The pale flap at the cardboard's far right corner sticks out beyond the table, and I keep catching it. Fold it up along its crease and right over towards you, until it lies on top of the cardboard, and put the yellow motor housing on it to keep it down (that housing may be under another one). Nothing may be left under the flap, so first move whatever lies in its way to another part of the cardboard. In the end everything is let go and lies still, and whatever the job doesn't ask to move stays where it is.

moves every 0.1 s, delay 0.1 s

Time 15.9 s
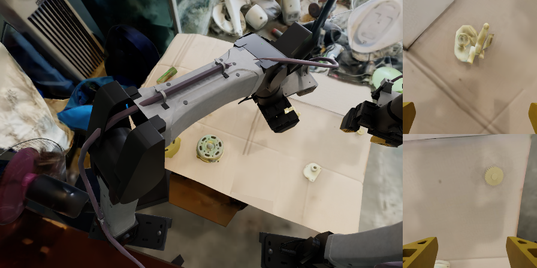C568 R595634302502600504590500457058 L543625319539592511535497406094

R519498514503497499500 L525498508503509495500
R519498515503498499500 L524499507502508495500
R518498513503498499500 L521500506502508496500
R517497512503499499500 L518499505502507496500
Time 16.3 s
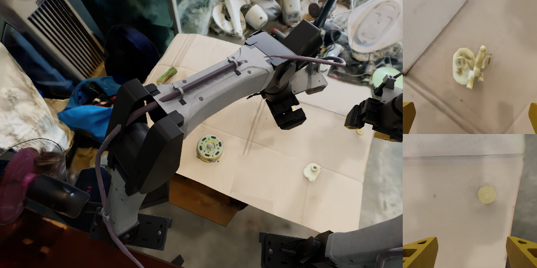C568 R599635305502600505592500461058 L550626322542590510528497404094

R515497511503499499500 L517497505502506496500
R514497510503500499500 L515497504502505496500
R513497510503500499500 L515497504502505497500
R514497510503500499500 L514497504501504497500
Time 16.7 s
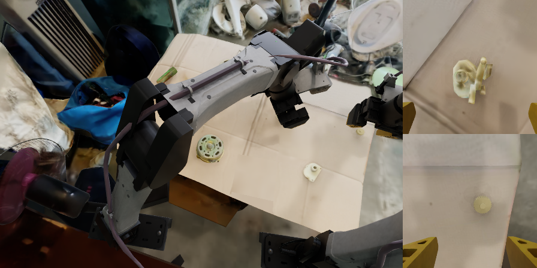C568 R601636307502600505593500463058 L553627323545589509523498403094

R514497510503500499500 L514498504501504497500
R512496508 L510498502500503498500
R511495507 L507497500500503498500
R510494506 L505496500
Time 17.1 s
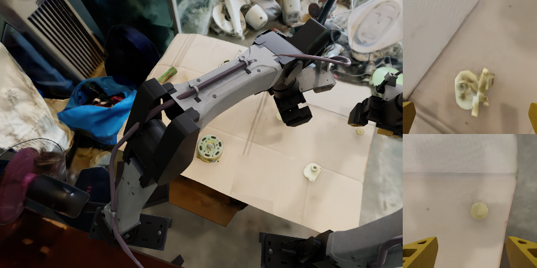C568 R603637308502600506593500464058 L556628324546588509521499402094

R509495506503501500500 L504496499
R509495506 L504496500
R509495506 L504496500
R509495506 L504496500
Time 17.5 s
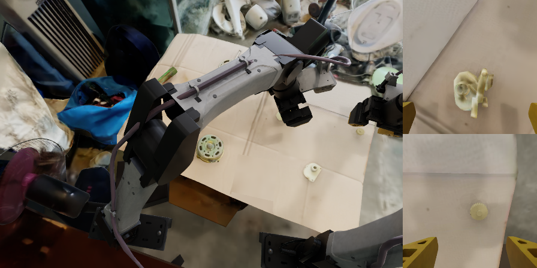C568 R603637308502600506593500464058 L556628324547588508520498402094

R509495506502502499500 L504496500
R509495506502502499500 L504496500
R506496504 L503497500
R505497503
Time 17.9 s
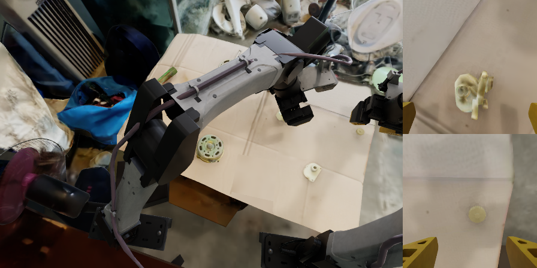C568 R604636309503600507593500464058 L557627324548587508520499402094

R505497503
R505497502
R505497503
R504498502
